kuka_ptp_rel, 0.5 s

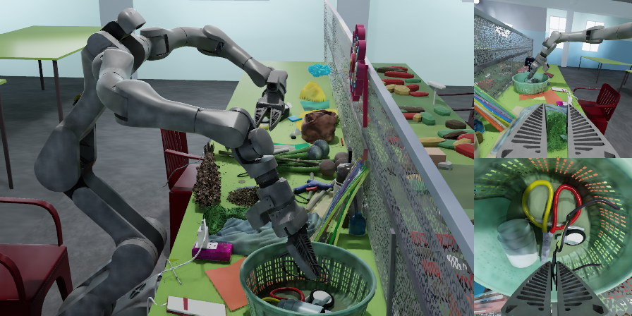R joints 25 -76 -81 -70 -70 49 25, 614 -616 119, 47 -21 -86, 40 92 -1, 8. L joints -45 63 123 -92 -79 -18 -63, 460 20 290, -11 -96 -25, -99 10 7, 39. Camera 546 -1769 827, -9 93 -34, 100 10 0

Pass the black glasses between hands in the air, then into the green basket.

R: PTP_REL {A1 -2.81, A2 3.40, A3 -1.41, A4 4.25, A5 -2.78, A6 -3.89, A7 -3.22}
R: GRIP(29.9)
L: GRIP(39.5)
